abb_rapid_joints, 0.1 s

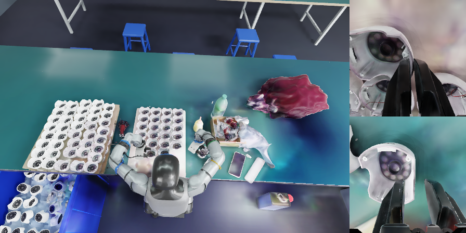R joints -89 -57 93 25 4 -28 73, 298 -192 49, -9 -9 -99, 62 77 -12, 22. L joints -75 69 -69 16 19 -70 -64, 257 166 48, -3 -15 -99, 4 99 -15, 4. Camera -192 -15 1181, 54 0 -84, 3 -100 3
T_ROB_R: MoveAbsJ [-88.7,-56.6,93.1,25.4,4.5,-27.9,73.4], vmax, fine, tool0;
T_ROB_R: g_MoveTo 22.0;
T_ROB_L: MoveAbsJ [-74.6,68.6,-68.8,15.6,18.7,-70.1,-63.7], vmax, fine, tool0;
T_ROB_L: g_MoveTo 4.2;

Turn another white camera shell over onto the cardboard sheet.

T_ROB_R: MoveAbsJ [-87.0,-55.7,93.9,25.3,1.5,-28.0,70.2], vmax, fine, tool0;
T_ROB_R: g_MoveTo 20.8;
T_ROB_L: MoveAbsJ [-68.6,69.6,-61.8,18.3,26.1,-72.7,-53.3], vmax, fine, tool0;
T_ROB_L: g_MoveTo 0.0;
